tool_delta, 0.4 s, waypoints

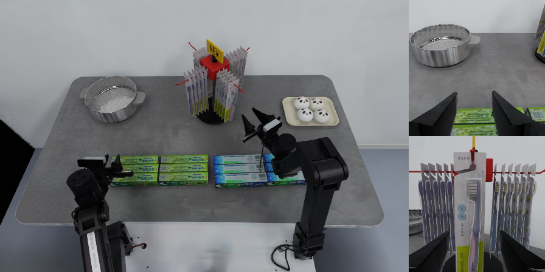R 154 730 592, -56 -20 80, 82 1 57, 49. L -317 710 397, 2 35 94, 100 0 -2, 34. Camera 918, -2 83 56, 100 2 0

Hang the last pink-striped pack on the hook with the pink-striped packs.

R506498478501500500521 L500500500500500500501
